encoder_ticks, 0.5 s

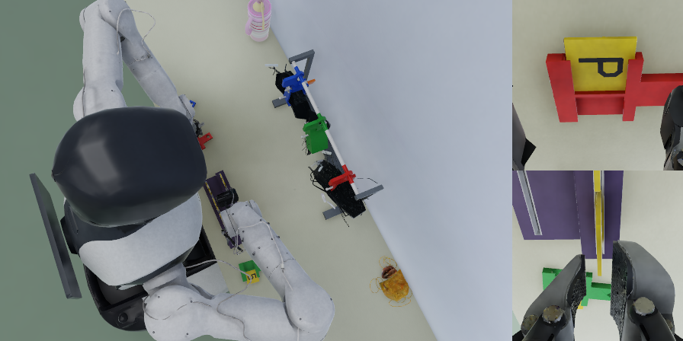R joints 11 -61 -36 -127 -15 12 64, 212 -98 100, 0 0 -100, 100 1 0, 15. L joints -1 -16 53 -129 -128 4 46, 156 304 36, 0 0 -100, 98 18 0, 83. Camera 193 -221 1330, 11 23 -97, 92 -40 1
2168,1351,1636,605,1872,2184,2772,15,2033,1865,2650,578,597,2093,2576,83

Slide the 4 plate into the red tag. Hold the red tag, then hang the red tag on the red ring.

2145,1341,1619,628,1854,2183,2756,14,2078,1814,2649,626,597,2055,2539,81
